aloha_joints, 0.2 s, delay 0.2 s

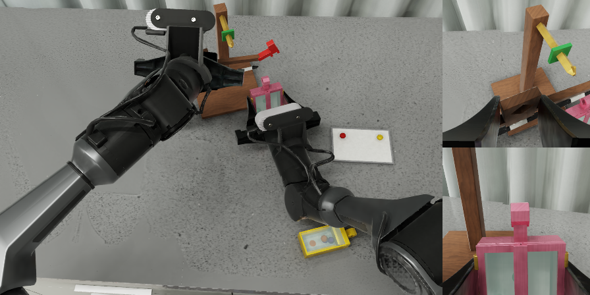R joints 36 115 -52 26 -53 -11, 440 -38 60, 94 31 -14, 31 -95 -2, 61. L joints -41 94 -90 36 49 -47, 413 78 209, 78 -6 -62, -8 -100 0, 29. Camera -1 -5 715, 46 7 -88, 6 -100 -4
[-0.714, 1.642, -1.579, 0.623, 0.848, -0.823, 0.29, 0.636, 1.999, -0.915, 0.449, -0.921, -0.192, 0.61]

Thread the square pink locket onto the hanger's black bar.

[-0.714, 1.642, -1.579, 0.623, 0.848, -0.823, 0.00, 0.636, 1.968, -0.925, 0.431, -1.018, -0.186, 0.20]
